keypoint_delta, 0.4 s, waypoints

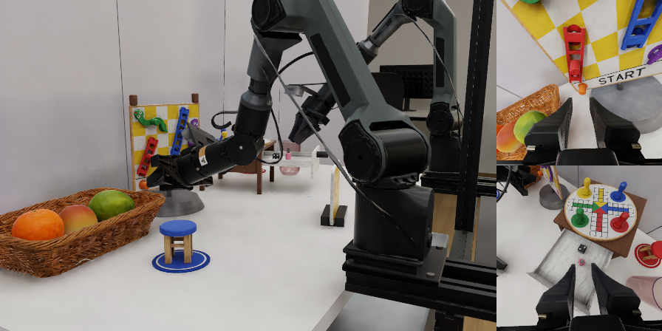R 127 147 1221, -61 77 -17, -29 -2 96, 27. L -187 204 926, -82 41 41, 56 41 72, 29. Camera 282, 0 18 98, 100 0 0

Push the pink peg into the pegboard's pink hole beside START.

R482522496498498499501500491 L500500500503502503497498497
